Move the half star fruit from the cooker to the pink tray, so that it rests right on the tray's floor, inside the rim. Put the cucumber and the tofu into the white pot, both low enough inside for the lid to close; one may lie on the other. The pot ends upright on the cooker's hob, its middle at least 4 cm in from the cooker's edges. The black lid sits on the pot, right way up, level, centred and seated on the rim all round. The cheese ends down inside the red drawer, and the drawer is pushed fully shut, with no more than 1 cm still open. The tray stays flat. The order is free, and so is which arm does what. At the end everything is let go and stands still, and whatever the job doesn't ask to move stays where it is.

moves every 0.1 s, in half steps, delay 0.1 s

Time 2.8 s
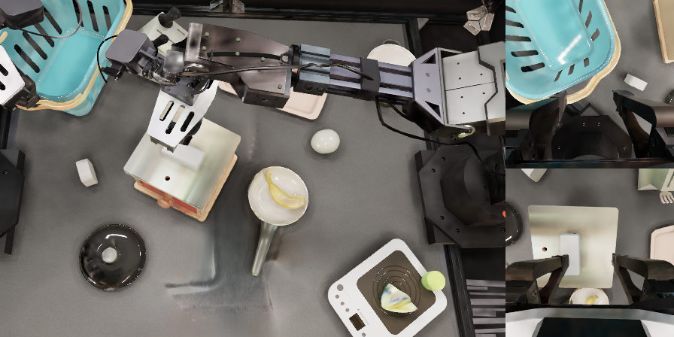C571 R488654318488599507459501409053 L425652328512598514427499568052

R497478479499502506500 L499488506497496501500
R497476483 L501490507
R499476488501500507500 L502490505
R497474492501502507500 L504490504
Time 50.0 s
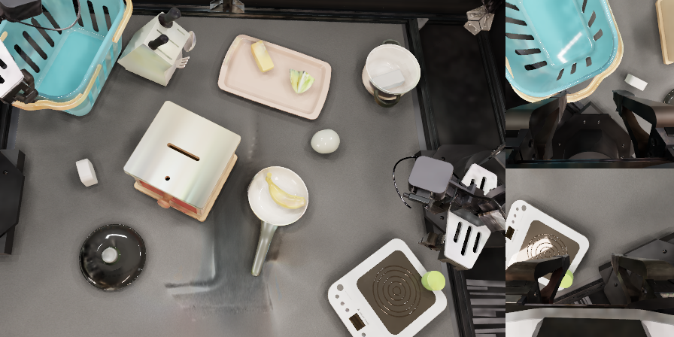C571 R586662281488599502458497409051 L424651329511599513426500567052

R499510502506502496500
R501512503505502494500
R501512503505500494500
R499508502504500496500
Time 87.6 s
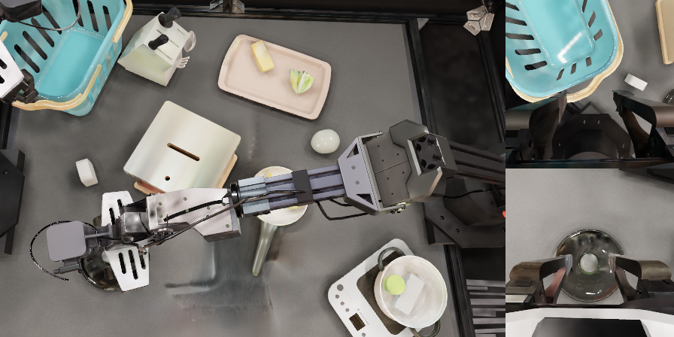C571 R454685270450585486530502405044 L424651329511599513426500567052

R509536500
R509530500
R509532500
R506526501
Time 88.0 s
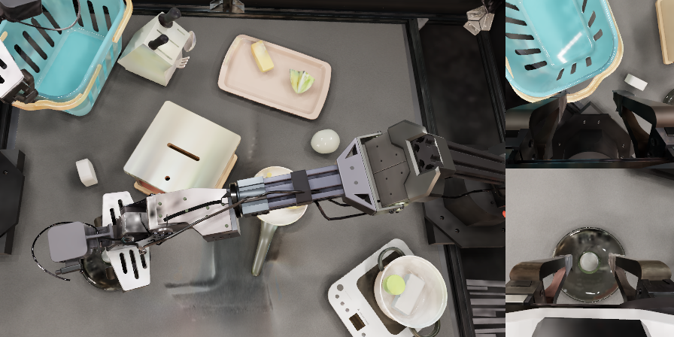C571 R455687270451586486531502405044 L424651329511599513426500567052

R504516500
R503506499
R502504501
hold
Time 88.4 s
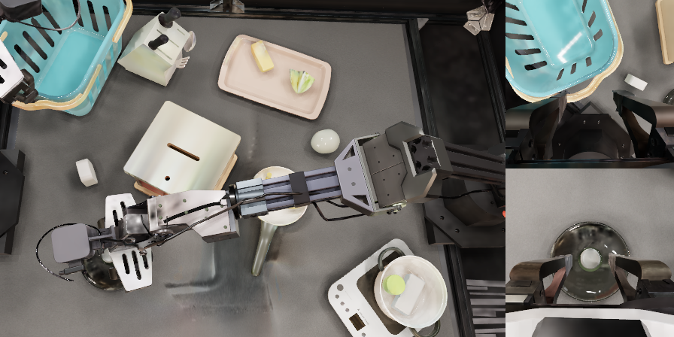C571 R455689270452587486531501405044 L424651329511599513426500567052

R501500498500500500460
R500498500500500500460
R499500502500500500470
R499500502500500500477
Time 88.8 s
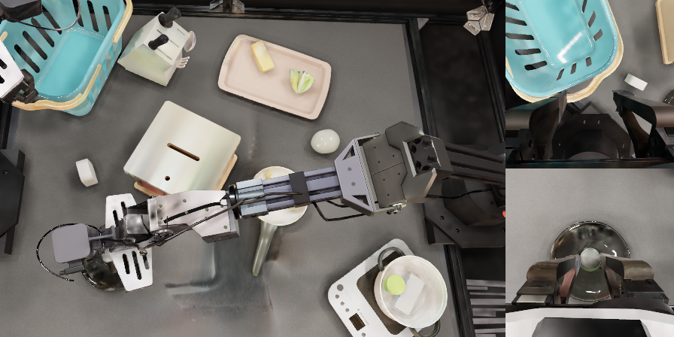C571 R455689270453587486531501405023 L424651329511599513426500567052

R500500500500500500477
R498498499500500500477
hold
hold
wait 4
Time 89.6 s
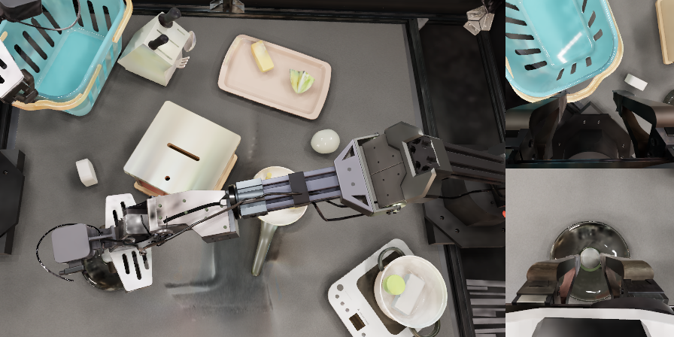C571 R455689270453587486531501405023 L424651329511599513426500567052

R501476498
R503454499
R530418497
R556386494
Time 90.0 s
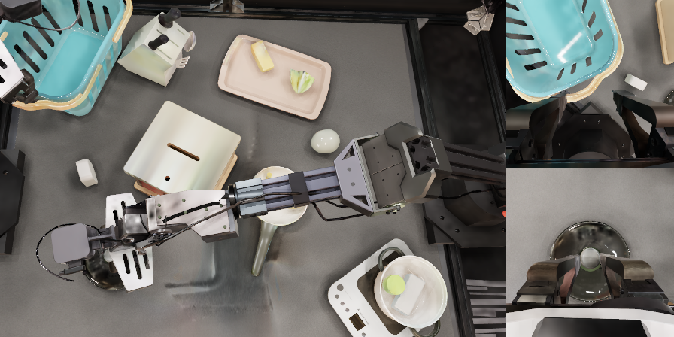C571 R457689270455588486531501405023 L424651329511599513426500567052

R572390489498500508490
R579418481496500507490
R585446477
R561458481
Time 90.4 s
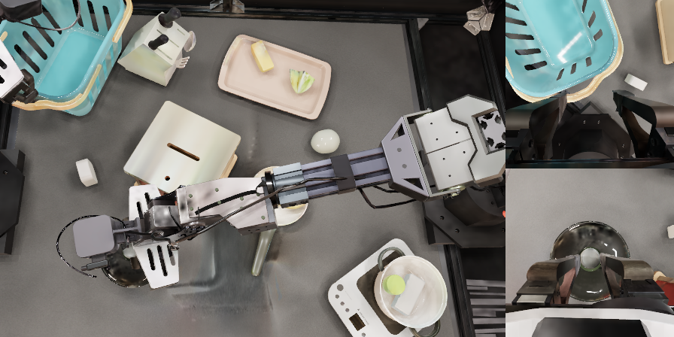C571 R469676270454588486530501405023 L424651329511599513426500567052

R564466483
R573470483
R585468482
R564470483
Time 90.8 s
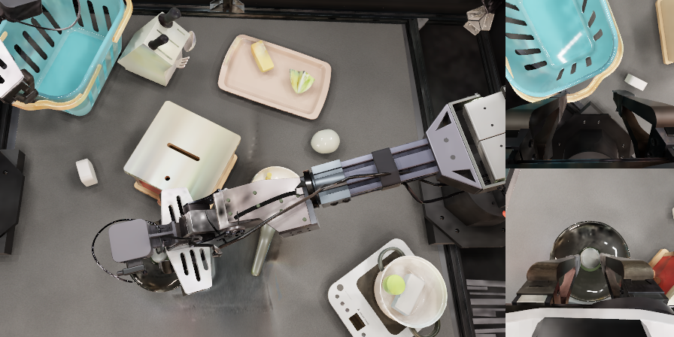C571 R480673268454588486530500405023 L424651329511599513426500567052

R564474483
R574476485
R586474484
R566478484
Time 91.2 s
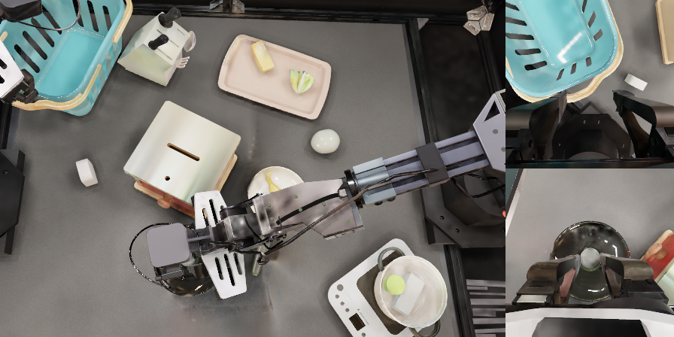C571 R492670267453587486530501405023 L424651329511599513426500567052

R565482485
R576486486
R588482485
R567486486
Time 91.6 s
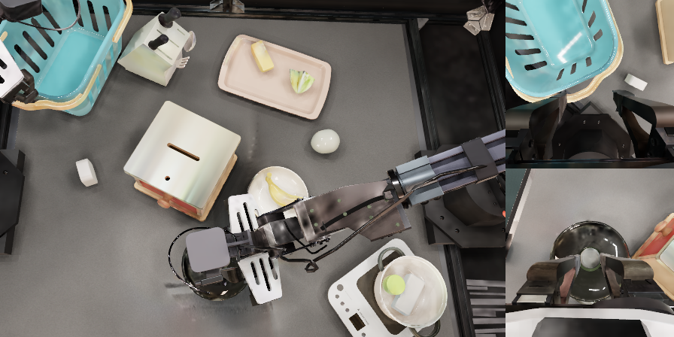C571 R503667265453587486530501404023 L424651329511599513426500567052

R569490487
R576490491
R587488487
R566492488
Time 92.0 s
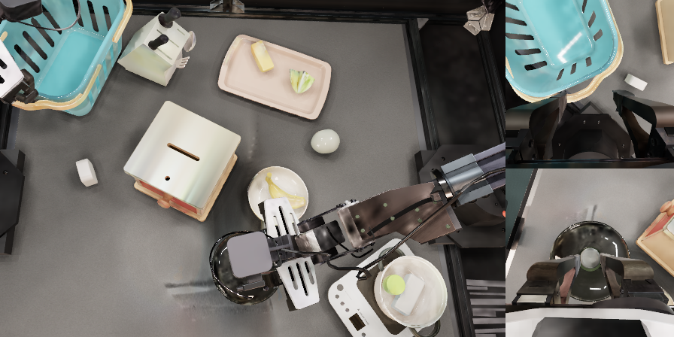C571 R515664264452587486529501404023 L424651329511599513426500567052

R568494489
R578496492
R588494488
R570498490
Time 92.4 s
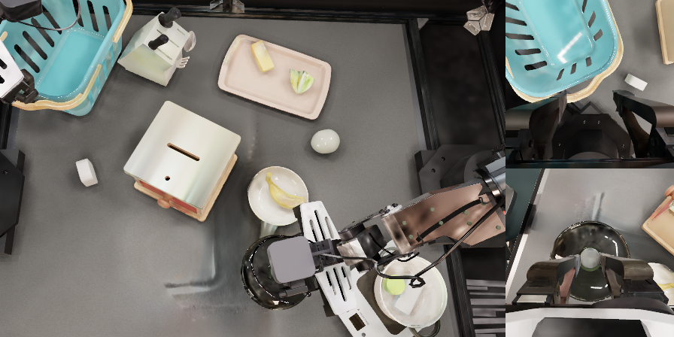C571 R527662262452586486529500404023 L424651329511599513426500567052

R569500492
R579504494
R589500492
R570504494
